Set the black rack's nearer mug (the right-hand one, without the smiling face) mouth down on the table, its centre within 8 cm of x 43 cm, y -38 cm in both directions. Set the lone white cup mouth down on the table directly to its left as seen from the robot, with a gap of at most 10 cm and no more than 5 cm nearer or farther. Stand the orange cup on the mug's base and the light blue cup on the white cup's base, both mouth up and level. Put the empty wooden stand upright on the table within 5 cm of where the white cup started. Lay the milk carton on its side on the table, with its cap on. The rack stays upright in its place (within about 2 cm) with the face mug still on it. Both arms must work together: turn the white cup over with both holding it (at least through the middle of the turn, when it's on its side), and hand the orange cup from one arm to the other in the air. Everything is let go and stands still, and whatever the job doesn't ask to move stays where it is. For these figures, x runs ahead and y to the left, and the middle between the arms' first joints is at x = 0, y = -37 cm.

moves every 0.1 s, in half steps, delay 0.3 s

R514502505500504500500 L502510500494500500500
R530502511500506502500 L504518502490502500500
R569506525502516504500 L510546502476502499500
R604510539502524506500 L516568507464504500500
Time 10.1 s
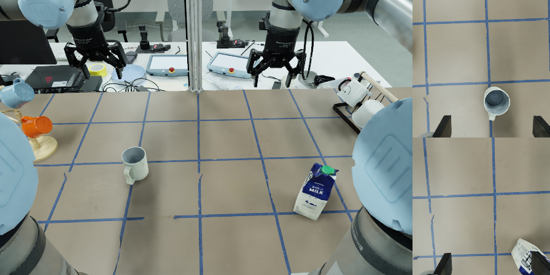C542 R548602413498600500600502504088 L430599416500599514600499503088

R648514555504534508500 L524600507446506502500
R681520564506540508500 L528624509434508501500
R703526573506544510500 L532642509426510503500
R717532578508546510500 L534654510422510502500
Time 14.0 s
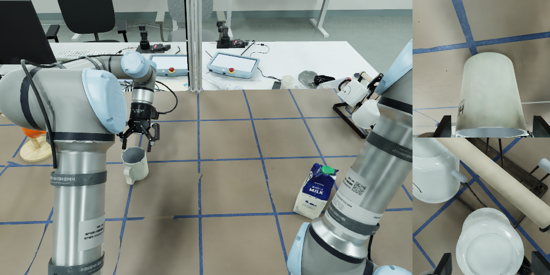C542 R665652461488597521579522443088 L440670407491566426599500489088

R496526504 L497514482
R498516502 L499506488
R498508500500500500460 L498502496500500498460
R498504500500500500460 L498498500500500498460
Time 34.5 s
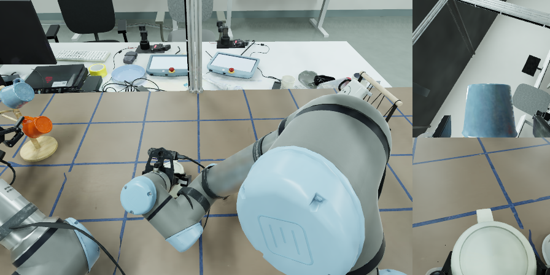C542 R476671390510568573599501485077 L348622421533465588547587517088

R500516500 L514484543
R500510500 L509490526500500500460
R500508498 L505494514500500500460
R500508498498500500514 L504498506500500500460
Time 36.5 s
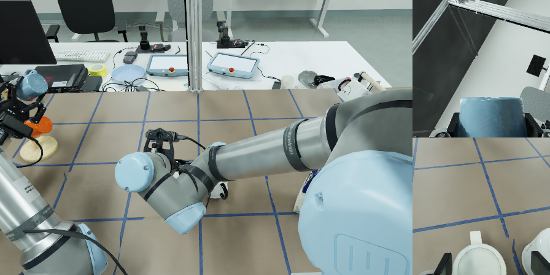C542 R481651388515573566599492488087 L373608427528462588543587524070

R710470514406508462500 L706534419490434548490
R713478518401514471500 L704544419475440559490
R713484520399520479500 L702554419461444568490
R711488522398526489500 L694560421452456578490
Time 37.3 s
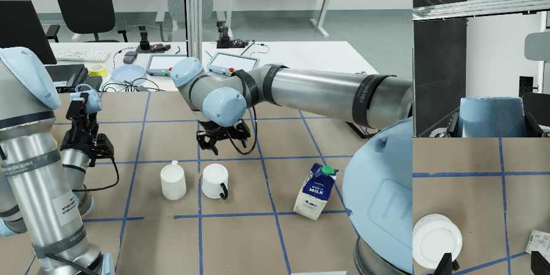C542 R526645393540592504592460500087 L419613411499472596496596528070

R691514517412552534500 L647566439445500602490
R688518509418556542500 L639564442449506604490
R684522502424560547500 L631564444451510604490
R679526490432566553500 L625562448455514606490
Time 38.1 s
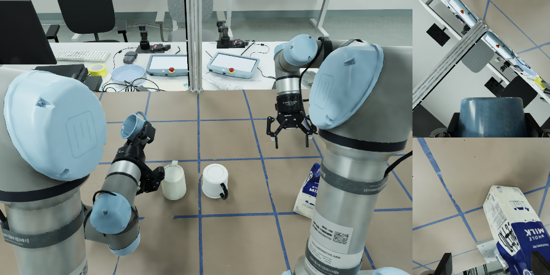C542 R576649396499568427597483482087 L457631397497518598420559487070

R585518472476542533500 L584580468476518583490
R555512478487528521500 L561590479481514561490
R533508487491516512500 L543596488488510544490
R516504493496508506500 L526584495493506526490
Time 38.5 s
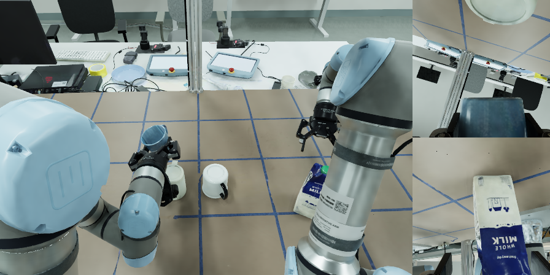C542 R592653392467551421591497460087 L470639392495530595402519489070

R506502496 L514570499495504514490
L506546500498502508490
L502528500
L502514500
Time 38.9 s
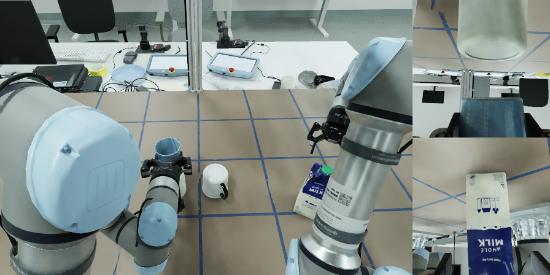C542 R596654391459547422589499454087 L475649391493534594400502492070

L500506500
hold
hold
hold
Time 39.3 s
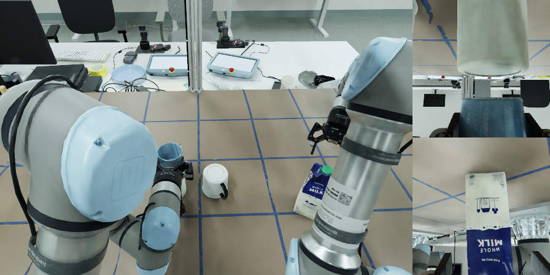C542 R596654390459547422588500453087 L475653391493534594400500493070

hold
R498502492500504500500 L500504500
R495506484500506500500 L500506498
R486514465500510500500 L500514496
R478520449502514500500 L500520492
R469530435502512500500 L502526490
R461538424502510500500 L500528490
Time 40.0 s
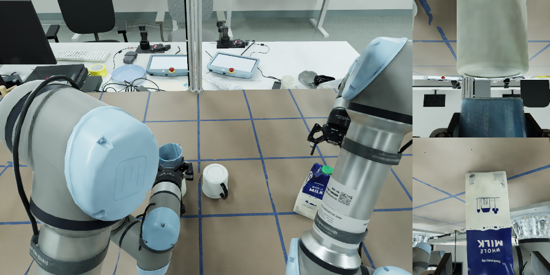C542 R596654389458546422588500452087 L475653391493534594400500493070

R457540424502506500500 L500528492
R457540426 L500526494
R463536436 L500522496
R466532446 L500520498
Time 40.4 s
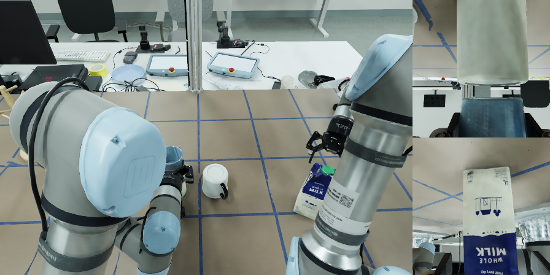C542 R591658381454546424585500448087 L475656390493534594400500493070

R474524459 L500514498
R479518471 L502510500
R489510481500500498460 L502506500
R494504492500500498460 L502506500
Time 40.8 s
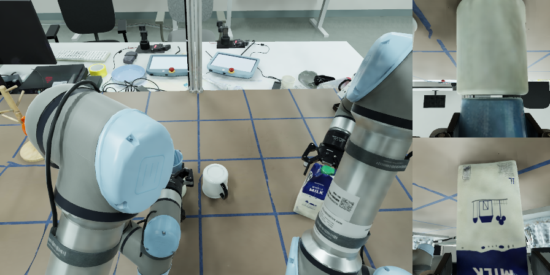C542 R587663373453546425585500447087 L475659389493534594400500493070

R498502496500500498460 L502504500498500500519
L502504498498500500519
R500500500502500500460 L502504498498500500519
R500500500502500500460 L502504498498500500519
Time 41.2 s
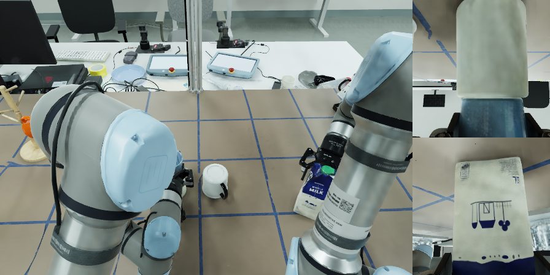C542 R586664371453546425585500447075 L475659389493534594400500493069

R500492502502500500460 L500494496500500500518
R500486502 L500484494
R500468504504500496490 L501460488
R500450506506498494490 L501438480
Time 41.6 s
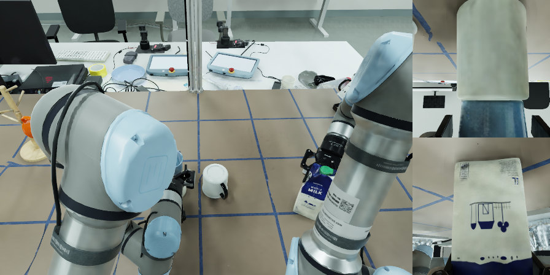C542 R586664371453546425585500447074 L475660389493535594400500493088

R501438516517494485490 L501412474
R499430524525488477490 L499392468
R498436538540482466490 L481388473496494498500
R498442550552478456490 L461390482492490496500
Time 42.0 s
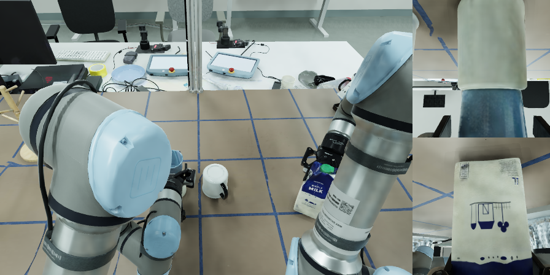C542 R585661371454547425585500447074 L475656388493534594400500493088

R497456560564478449490 L422408504484478493500
R497468566573478445490 L385424525478468491500
R497484568577482445490 L350446545473456487500
R497494570581484446490 L323460558469446485500
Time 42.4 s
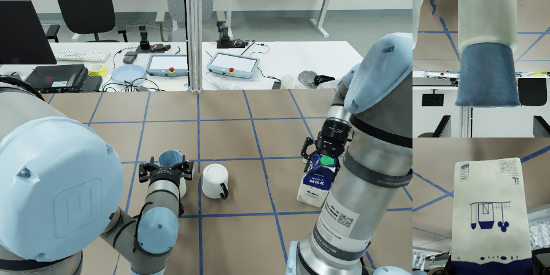C542 R585653376468566432589496454074 L473642385491536593401500490088

R495508572584488448490 L307472567467440480500
R495520572586492452490 L296480573467436478500
R495532570588496456490 L292486575467434476500
R495542570588500460490 L290490577467432474500
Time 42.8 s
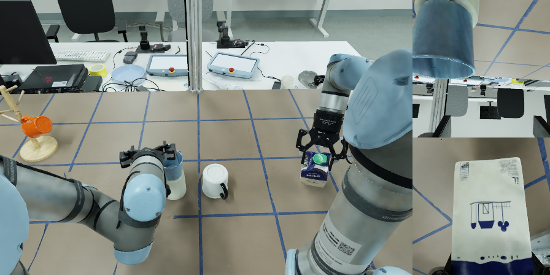C542 R585652384490589455590489458074 L454635391476547585404503471088

R495552566586504464490 L288494576467432472500
R493558562584506468490 L288496576469430471500
R493564556577506473490 L288500576471430471500
R494566552575508477490 L290502575471430469500
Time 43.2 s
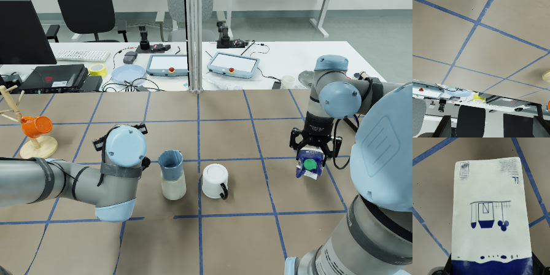C542 R584657392508599490589488456074 L430634401460561568416506446088

R494562544565508483490 L290510575473430469500
R496560536557508487490 L290514577473430469500
R497546526544506490490 L292518577473432467500
R497536520534504494490 L292522577475432467500
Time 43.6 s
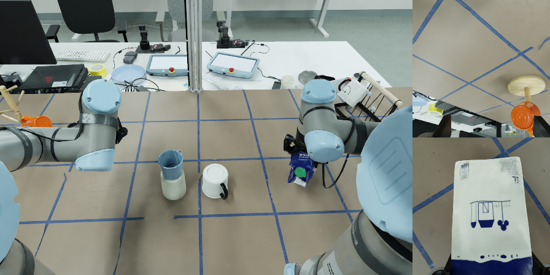C542 R584666400520596521586493450074 L405634411452574547436507423088

R497522512522502495490 L309524571477438469500
R500512508514502499490 L323524564479442471500
R500506504508502498490 L360522552483454477500
L390518539487464483500
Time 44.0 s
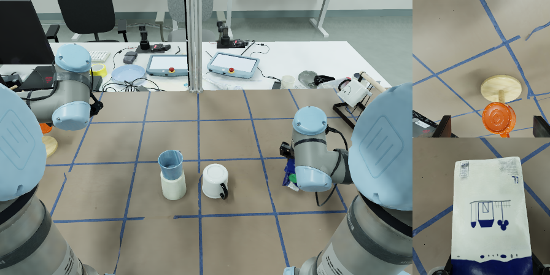C542 R583671403524590537585499448074 L380637420452585524461504408088

L429512525493478488500
L457508514496486494500
L478504507498492496500
L490502504
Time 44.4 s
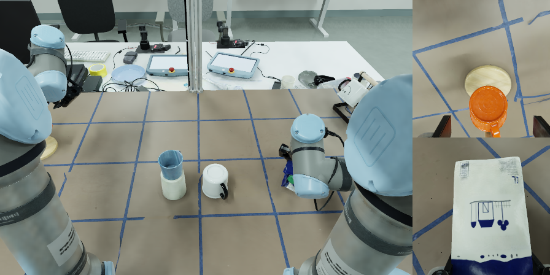C542 R583672403525588540585500447074 L363639426457590510479501402088

L496500502
hold
hold
hold
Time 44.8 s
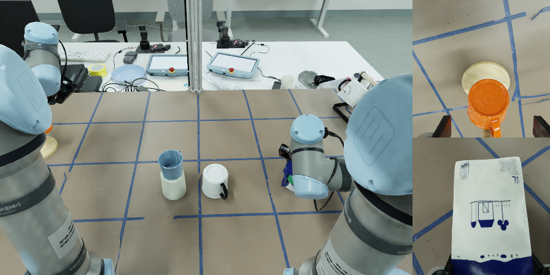C542 R583672403525588540585500447074 L361640427458590508482500402088

hold
hold
R500502500 L496508500502500500500
R500506500 L492516500504500498500
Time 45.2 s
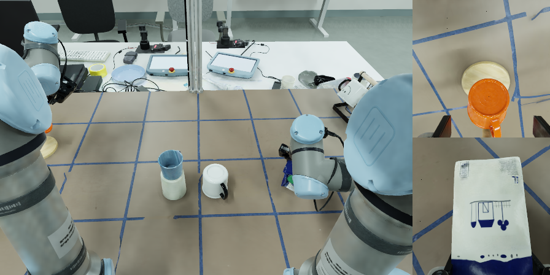C542 R583672403525588540585500447074 L361639427458591508483500402088

R500514500 L486534501506500498500
R500522500 L478550501508500496500
R500528500 L472566505508500498500
R500534500 L468576507506500498500
R500532500498498500490 L468578507
R500530500 L468576507
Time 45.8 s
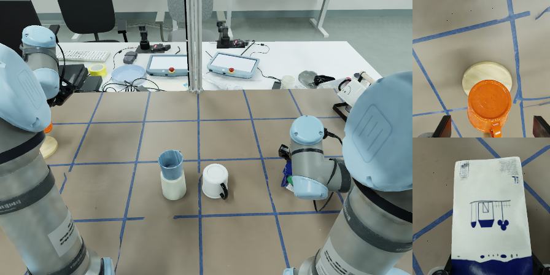C542 R583674403525588540585500447074 L359644428459591510483503402088

R500526500 L472568507
R500522500 L476558505
R500516500 L482544503
R500512500 L486534503
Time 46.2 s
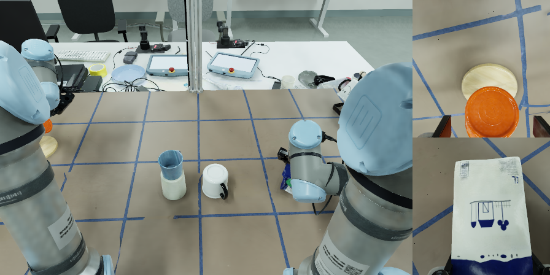C542 R583678403525588540585500447074 L355653429460591512483505402088

R500508500 L492520502500500500460
R500506500 L496512500500500500460
R500504500500500500514 L498506500500500500460
R500502500500500500514
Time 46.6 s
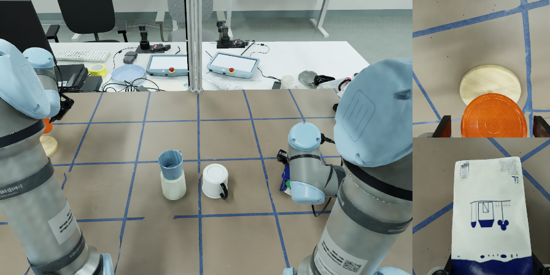C542 R583679403525589540585500447074 L352658429460591512483505402088

R500502500500500500514 L500502498500500500460
R500500500500500500514 L500502498500500500460
R500490498500500500513 L504498498500500500460
R498480496 L506494498500500500460
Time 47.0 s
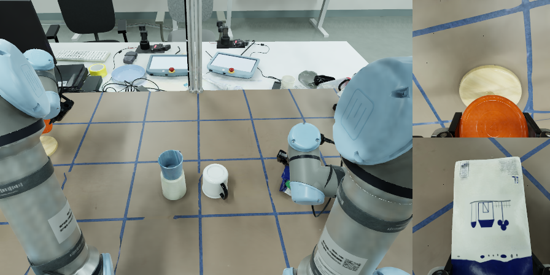C542 R583680403525589540585500447075 L352658429460591512483505402067

R496454494 L520482495
R494428492 L534468494
R488400489 L562450491
R483378485502498500500 L585436486
